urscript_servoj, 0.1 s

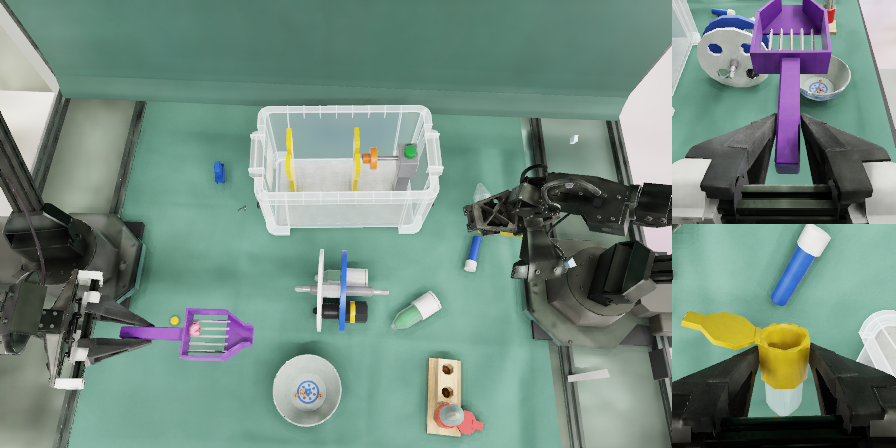R joints -23 -30 59 -8 48 -120, 107 -284 78, 19 15 -97, -21 97 10, 36. L joints -82 -30 59 74 76 -115, -153 255 218, 5 -94 -34, -100 -5 -2, 16. Camera -281 -12 924, 40 1 -92, 5 -100 1
servoj([-0.3969, -0.5190, 1.0322, -0.1435, 0.8404, -2.1010]) # right
rq_move(131) # right
servoj([-1.4387, -0.5167, 1.0257, 1.2972, 1.3210, -2.0058]) # left
rq_move(201) # left

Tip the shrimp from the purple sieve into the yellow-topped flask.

servoj([-0.1091, -0.6165, 1.0692, -0.2829, 0.7851, -1.6363]) # right
rq_move(255) # right
rq_move(255) # left
